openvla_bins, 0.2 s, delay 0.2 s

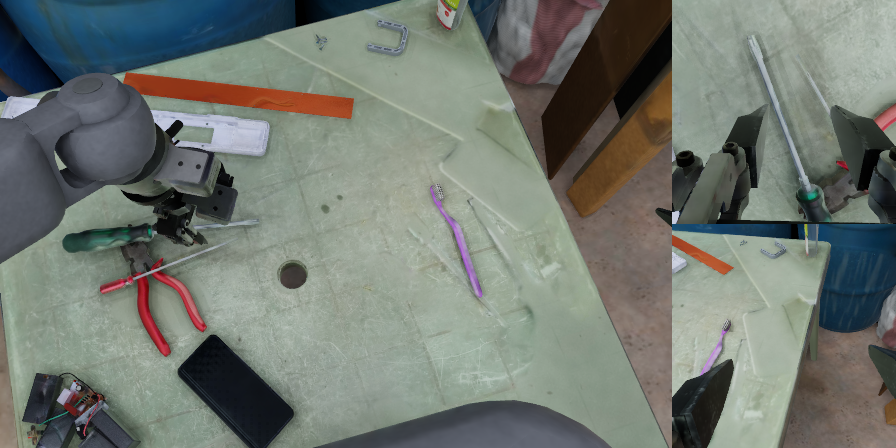R 403 -39 734, -47 -40 79, 81 -56 19, 88. L -177 3 882, 16 31 94, -24 93 -27, 41. Camera 916, 0 -35 -94

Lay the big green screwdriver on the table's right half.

128 128 128 128 128 128 255 91 128 133 125 112 105 142
